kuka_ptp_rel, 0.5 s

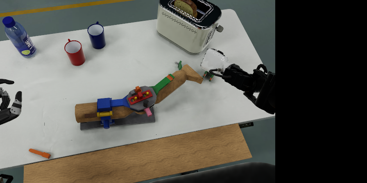R joints 72 -31 -27 47 -125 -17 -2, 567 -366 69, 16 -20 -97, 72 69 -3, 46, tips -59 119 177, -63 185 194, -64 126 142, -82 132 131, -102 138 120. L joints 3 13 -108 -112 76 -12 3, 419 280 363, 41 -87 26, 80 48 36, 24, tips 20 125 183, 21 186 193, 28 136 142, 50 141 136, 71 145 129. Camera 98 30 867, 46 -8 -89, -17 -99 0

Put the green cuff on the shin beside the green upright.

R: PTP_REL {A1 -2.27, A2 2.22, A3 0.13, A4 -4.01, A5 0.27, A6 -1.66, A7 0.26}
R: GRIP(51.2)
L: GRIP(29.7)
L: SET_index({index_x 0.0, index_y 0.9, index_z 0.1})
